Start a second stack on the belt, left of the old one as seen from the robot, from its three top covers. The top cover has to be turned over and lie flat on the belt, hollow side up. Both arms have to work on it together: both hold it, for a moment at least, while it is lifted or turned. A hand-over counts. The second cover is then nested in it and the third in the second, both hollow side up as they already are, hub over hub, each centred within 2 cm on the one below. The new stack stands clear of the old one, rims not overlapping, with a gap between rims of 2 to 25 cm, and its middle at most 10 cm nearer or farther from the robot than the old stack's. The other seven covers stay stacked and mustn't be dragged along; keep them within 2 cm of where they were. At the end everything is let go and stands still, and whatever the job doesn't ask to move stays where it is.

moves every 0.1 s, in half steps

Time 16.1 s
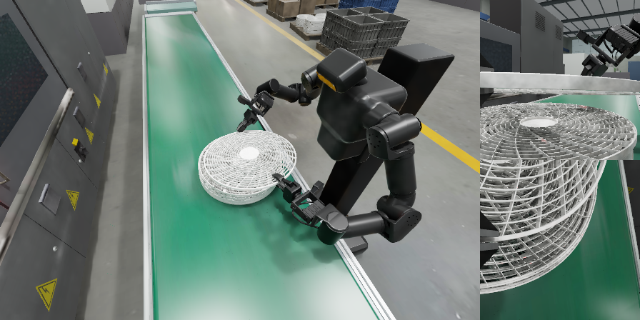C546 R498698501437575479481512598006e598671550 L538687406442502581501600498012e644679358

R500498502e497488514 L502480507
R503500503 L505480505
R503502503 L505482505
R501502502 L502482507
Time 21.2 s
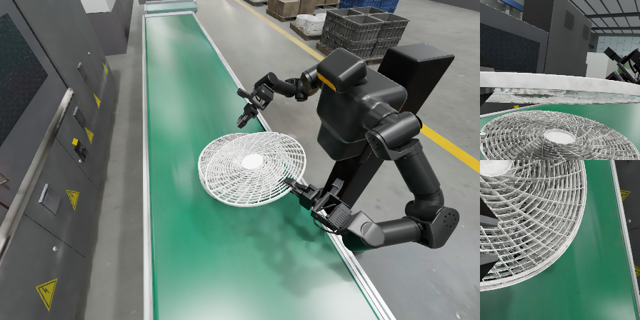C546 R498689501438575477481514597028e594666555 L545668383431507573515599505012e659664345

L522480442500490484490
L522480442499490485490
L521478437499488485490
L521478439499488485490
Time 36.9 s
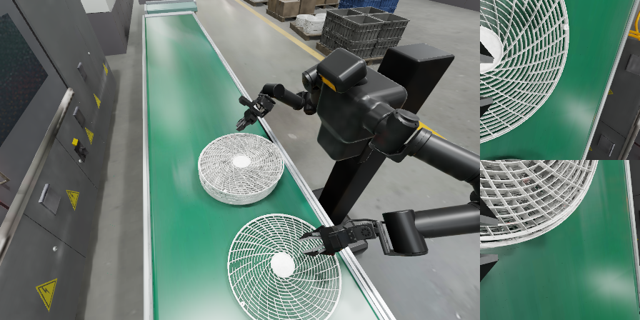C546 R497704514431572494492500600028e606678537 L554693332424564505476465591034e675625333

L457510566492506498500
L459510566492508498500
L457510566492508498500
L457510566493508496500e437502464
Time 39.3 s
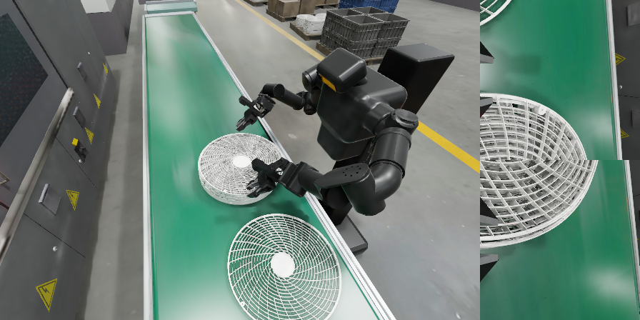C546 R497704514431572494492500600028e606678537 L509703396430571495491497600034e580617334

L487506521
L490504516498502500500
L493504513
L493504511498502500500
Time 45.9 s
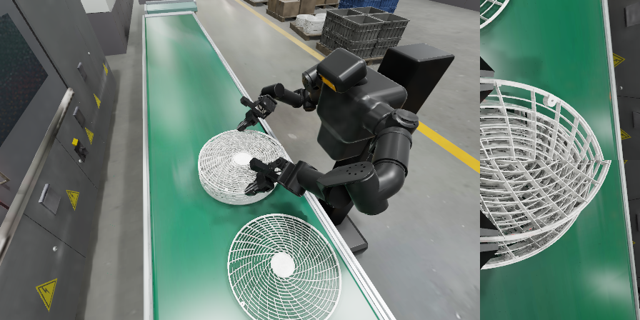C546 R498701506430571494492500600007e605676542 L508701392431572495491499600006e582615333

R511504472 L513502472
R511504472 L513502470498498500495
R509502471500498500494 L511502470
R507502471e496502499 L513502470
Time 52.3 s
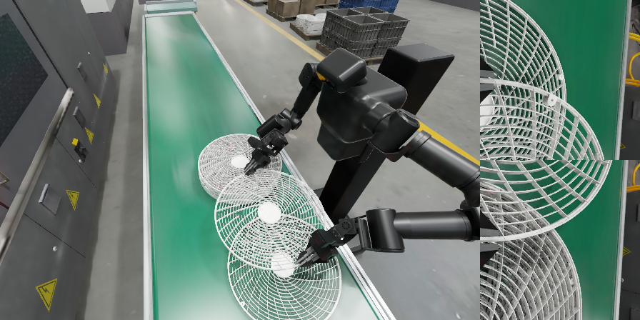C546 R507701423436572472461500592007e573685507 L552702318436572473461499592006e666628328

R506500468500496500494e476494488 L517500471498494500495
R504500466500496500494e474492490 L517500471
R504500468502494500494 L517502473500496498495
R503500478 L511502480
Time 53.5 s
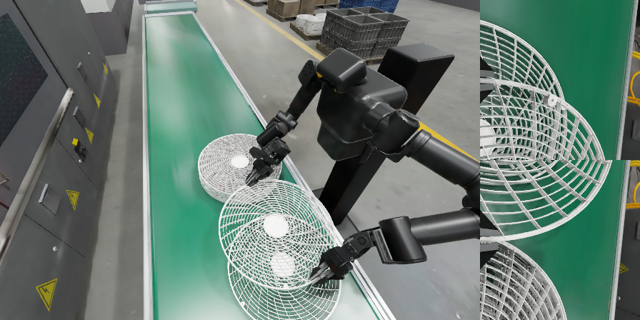C546 R509701405438572468455500589007e564682498 L562702304438572469454499589006e673629333

R505500479e474488496 L509500480
R503502478500496500494 L509500480498498500495
R504504474 L512502476
R508504469 L513502470500496500495
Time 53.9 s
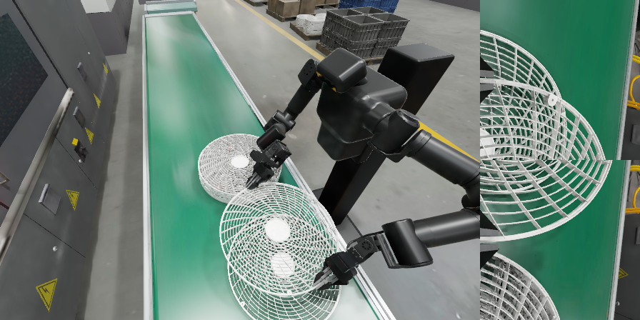C546 R510701401439572467453500588007e561681496 L563702300438572468454500589006e674630334

R508502469500496500494 L515502471
R508502469e477486486 L515502473
R508504469e472484487 L515504471498498500495
R508504469502496500494 L515504473
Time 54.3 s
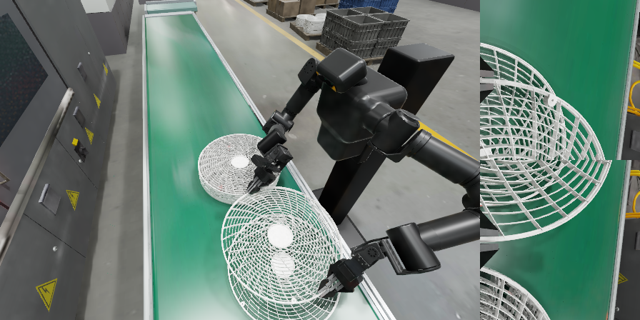C546 R511702395439572466452501588007e558679493 L566702295439572467452500588006e675630335

R508502469 L515504473500496500495
R505502479 L511502480
R504510483500496500494e482490498 L508508483
R505518481e480488499 L509516482
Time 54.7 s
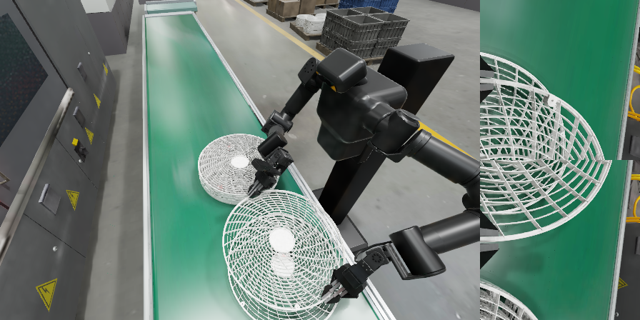C546 R512703390440572465451501587007e556677490 L568704291439572466450499587006e675630335

R505522481 L509522480
R505524481 L509522480498498500495
R505522481 L509520480
R507522479502498500494e488490491 L509522480
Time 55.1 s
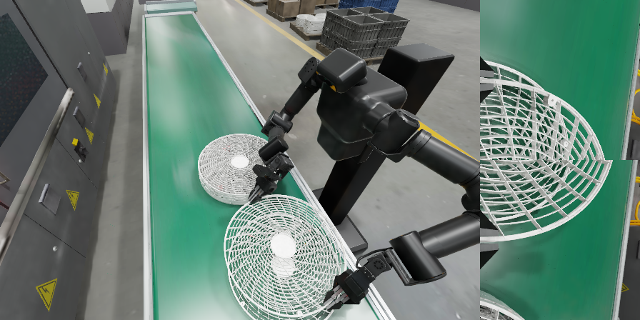C546 R512708386440572465450500586007e555676488 L570708288440572465449500586006e675631335

R505522479e483488492 L509522480500498498495
R503522480 L509520482
R503524486500498500494 L505522487e494514501
R504528491 L503528488e494516501
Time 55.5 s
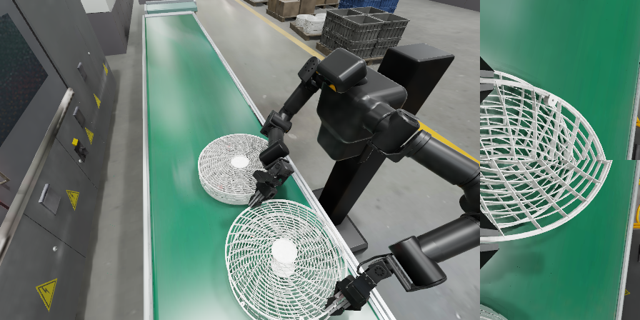C546 R513712382440572464449501586007e554675486 L571713285440572465449500586006e673632334

R505532495 L502530490
R505534495e490492500 L504530491
R506534493e486490499 L502528490
R501530494 L502528492
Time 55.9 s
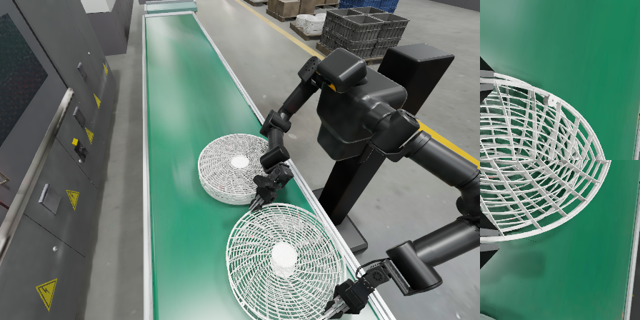C546 R513718381441572464449501586007e553674486 L572719283441572465448499586006e672634334

R503530495 L502528492
R503530495 L502528492
R505524497 L501518494
R504522499 L501516494
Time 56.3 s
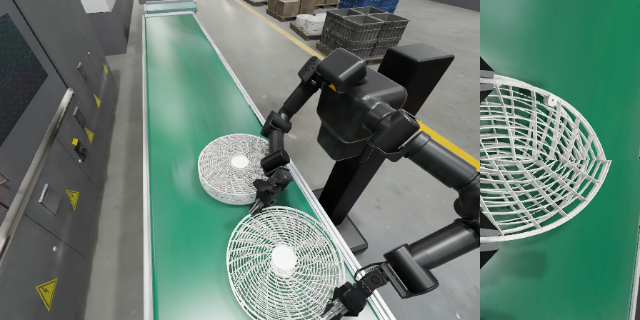C546 R513722380441572464449501586007e553674485 L573723282440572465448499586006e670635333

R505522497e490492498 L499518494
R504524499e488492497 L501520494
R500520498 L499518496
R500520498 L499516496
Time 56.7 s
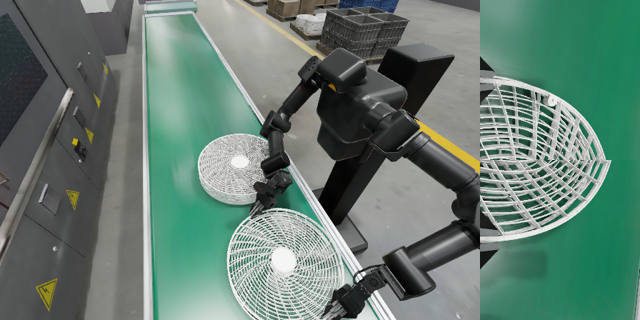C546 R514726379441572464449501586007e553674484 L573727282441572465448499586006e668637332

R502518499 L499514496
R504516501 L499512496
R504516499 L501512496e497512503
R504516499e490492498 L501510494e499512504
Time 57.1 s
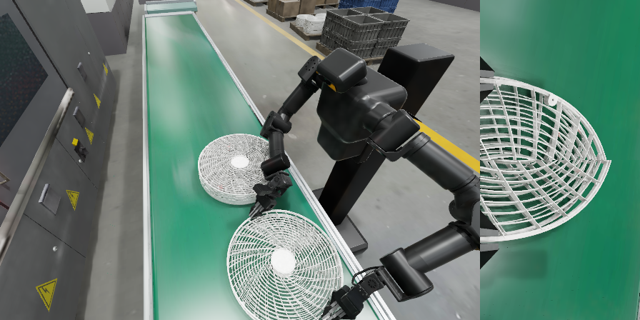C546 R513728379440572464449501586007e553674483 L573729282440572465449500586006e668638332

R504514499e488492497 L501510494
R500510500 L500508498
R502510500 L499506498
R502510499 L501506496
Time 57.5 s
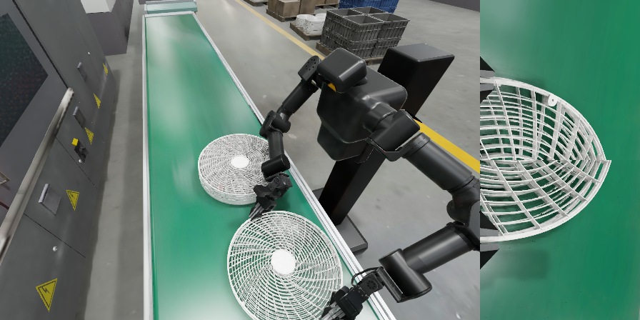C546 R514730379441572464449501586007e552673483 L573731281441572465449500586006e667640332

R502510499 L501506496
R504512501 L501508496
R504512501 L501508496
R504512501e492494498 L501508496
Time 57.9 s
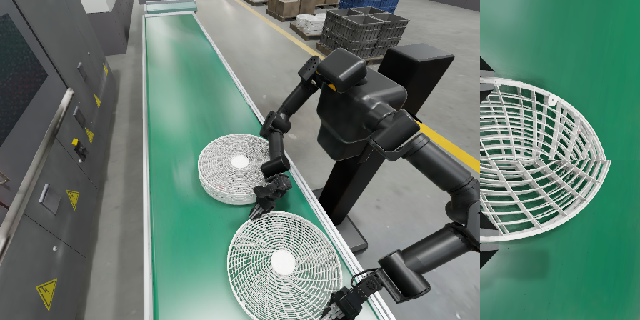C546 R514732379440572464449501586007e552673482 L573733281440572465449499586006e667640332

R504512501e490492498 L501508496
R500510500 L500506498
R500510500 L500506498
R502510500 L500506498
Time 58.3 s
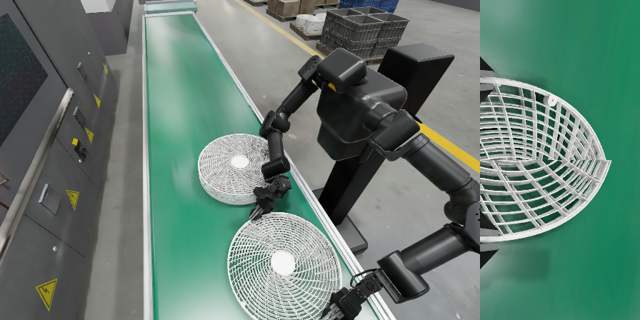C546 R514733379441572464449501586007e551672482 L573734281441572465448500586006e666641332

R502506500 L501504496
R504506501
R504506501
R504506501
R502506500
R502506500
R504506501
R504506501
R504504501
R504504501
R504504501
R504504501
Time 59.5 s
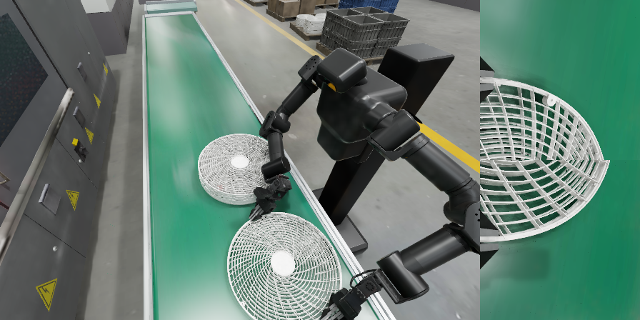C546 R514734379440572464449501586007e551672482 L573734281440572465449500586006e666642332

R502504500 L502502499
R502504500 L502502499
R502504500502498500514 L502502499500498500514
R502504500502498500512 L502502499500498500513
R502500500500498500510 L504504501500500500510
R500496498
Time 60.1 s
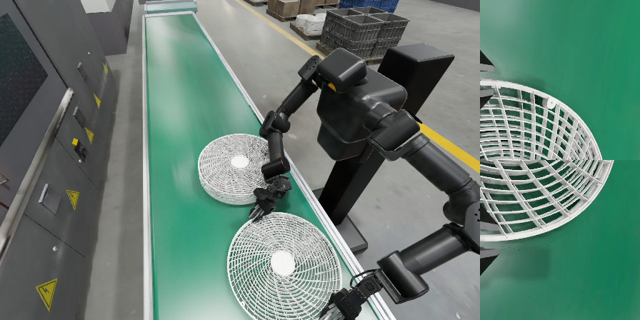C546 R514735379441572464448500586018e551672482 L573734280440572464448500585017e666642333

hold
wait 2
R502488499 L500488500
R502476500 L500476500
R498474500 L498472500
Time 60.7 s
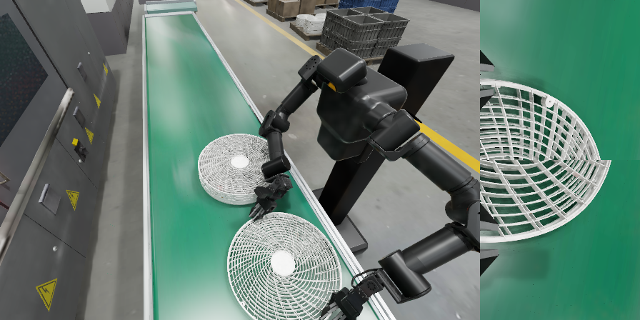C546 R514732379441572464448500585018e550671483 L573732281440572464448499585018e667640333

R496472499 L500474500
R498472501 L500472500
R498470500 L498468500
R498470501 L498468500
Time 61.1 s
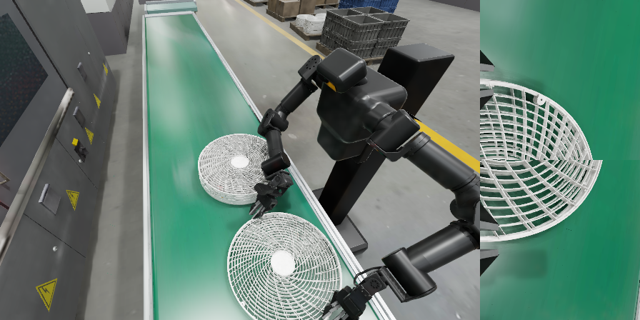C546 R514726379441572464448500585018e549670483 L573726280440572464448499585018e669637333

R498468500 L500470502
R498468500 L501470502
R498470500 L500470500
R496476501e483486502 L500474500
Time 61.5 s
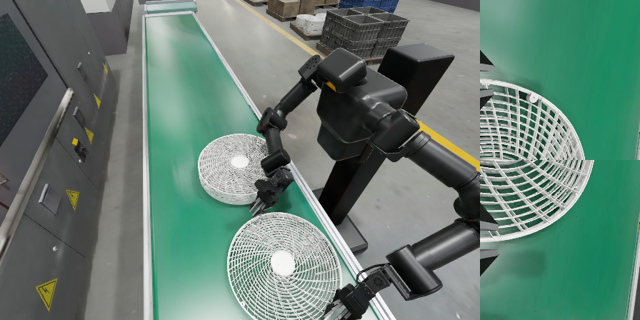C546 R515720379441572464448500585018e547669484 L573720281440572464448499586018e671635333

R496474501500502500516e483484502 L500474500498500500516
R496470501500500502516 L500472500500500500516
R500470498500500500511 L500468500500500500511
R498470501 L500468500e512502509
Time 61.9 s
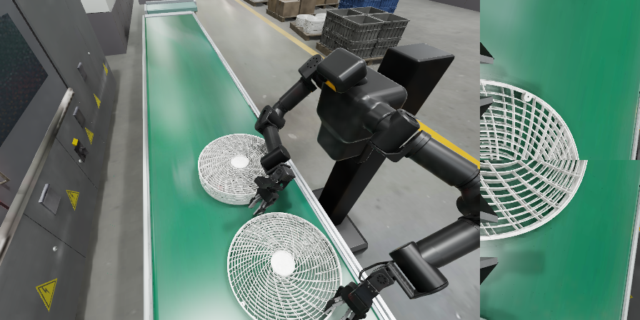C546 R514715379441572465448500586034e544667484 L573715281441572464448500586033e673634334

R498468500 L500470500e512504511
R499468498 L496466499
R498470500 L494464499
R498474500 L498472500
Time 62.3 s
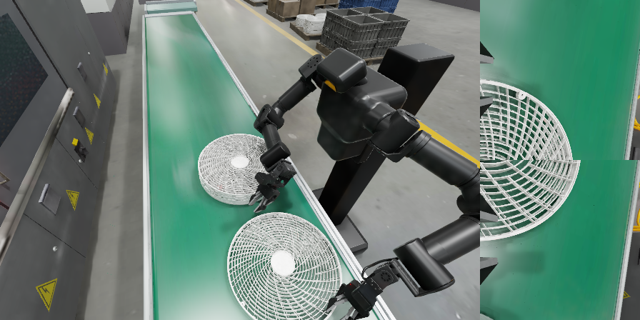C546 R514709379441572464448500586034e543665484 L573709281441572464448500586033e675634336

R498474501 L500474500
R498472501e483482502 L500472500
R496468499e481480502 L498468500
R496468499 L500468500
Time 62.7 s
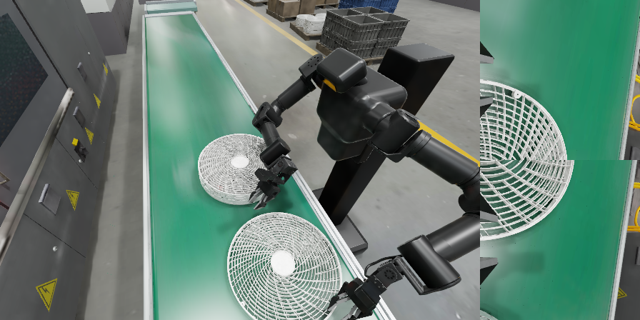C546 R514703379441572464448500586034e540663484 L573704281441572464448500586033e676633336

R498470501 L500468500
R498470501 L500468500
R498468500 L498468500
R498474500 L498474500
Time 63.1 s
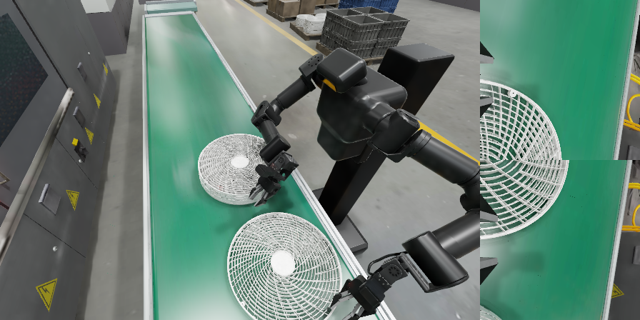C546 R514698379441572465448500586034e539661483 L573698281441572464448500586033e677632337

R498486500e485484503 L500486500
R500496500e487486503 L500494500
hold
hold
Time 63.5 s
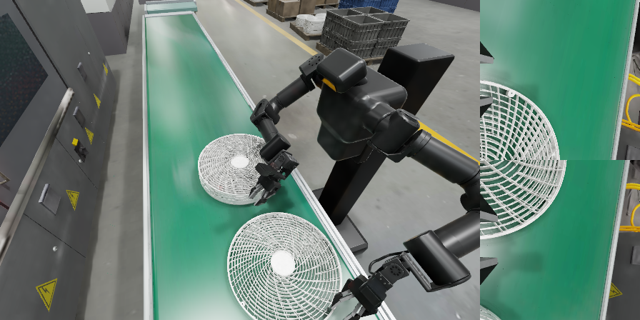C546 R514696379441572464448500586034e537659484 L573697281441572464448500586033e677631337

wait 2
R500498500498500500500e501502502
R499494498494498499500e502506507
R497490497491498496500e508512510
R494488501490500491500e513520515
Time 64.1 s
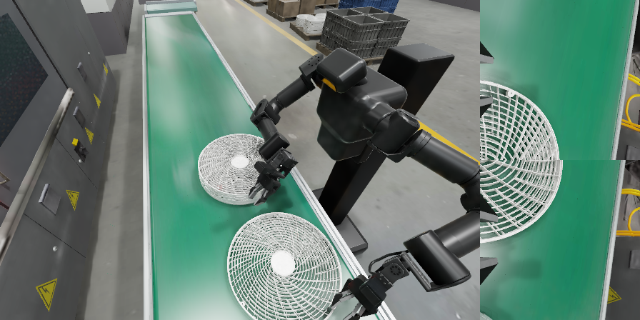C546 R514695378442571461447503585034e538660485 L573697281441572464448500586033e677631337

R491482502486500490500e516524520
R484478506482500489500e520530527
R476478515480500489500e525534533
R465478526478502490500e530538538
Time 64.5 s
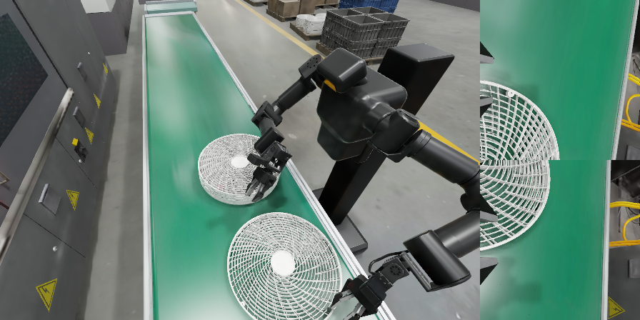C546 R510689379448569450447519583034e542666490 L573697281441572464448500586033e677631337

R455478541477504492500e535540543
R447482557479508493500e538540546
R439488574481510493500e544538550
R433496591484512496500e547538554
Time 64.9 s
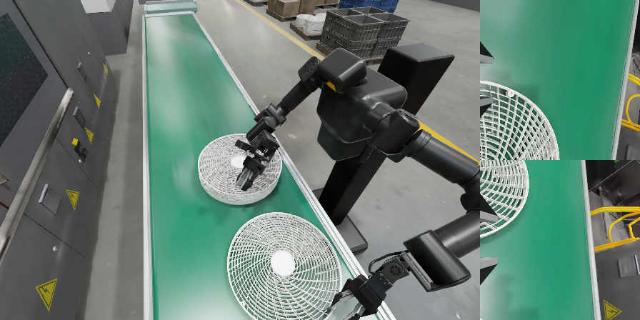C546 R499685391448563442451533581034e550674500 L573697281441572464448500586033e677631337

R428504612488514499500e552534558
R430514629492514500500e557532563
R434522647496516501500e561528564
R442528663500518502500e564522567
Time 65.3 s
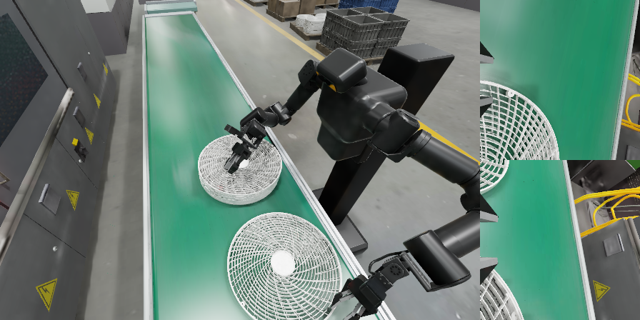C546 R485687417442559444458537583034e560679512 L573697281441572464448500586033e677631337

R452534674505518503500e566516567
R465538681512518503500e566510567
R476538685514516501500e565504565
R488536686518516502500e565498563
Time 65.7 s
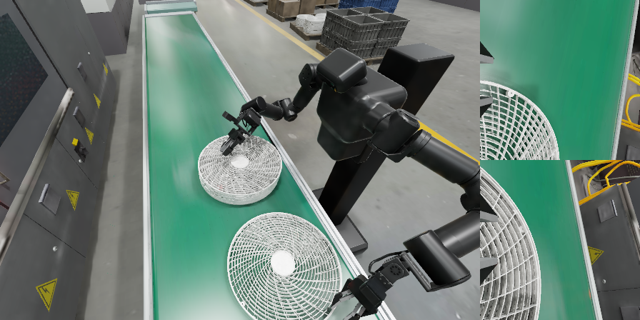C546 R478693453435561455465530589034e573681525 L573697281441572464448500586033e677631337

R499532683520516501500e564494561
R512528674521512499500e560490558
R517520667523512499500e555486552
R524514654523512497500e552482548
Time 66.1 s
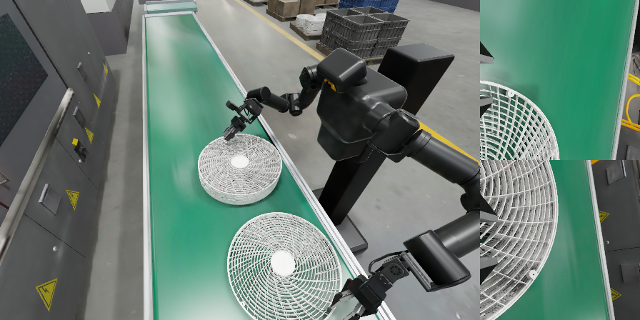C546 R480697487432566469473516595034e584679536 L573697281441572464448500586033e677631337

R529510637521510497500e547482544
R529506620519508496500e541482537
R527502601517508496500e534482531
R521500581515506497500e527484525
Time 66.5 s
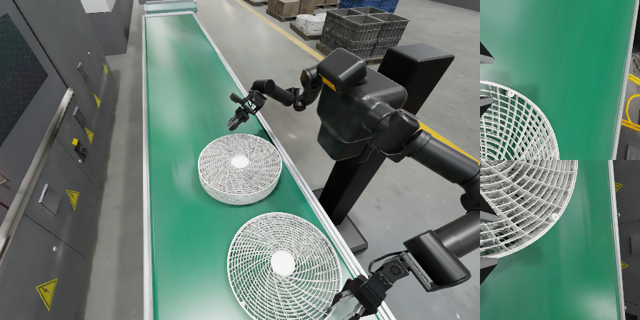C546 R485698509432571482478504597034e591676543 L573697281441572464448500586033e677631337

R519500558511504498500e521488517
R512500534507502498500e514494510
R506502516e505498503
R502500507
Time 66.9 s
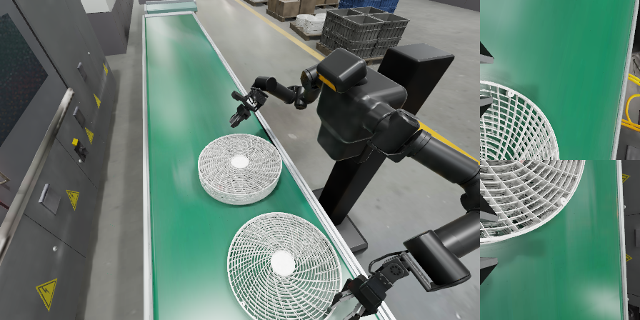C546 R487698515432572485479500598034e593674545 L573697281441572464448500586033e677631337

hold
hold
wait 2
L491502518
L481504537500502500500
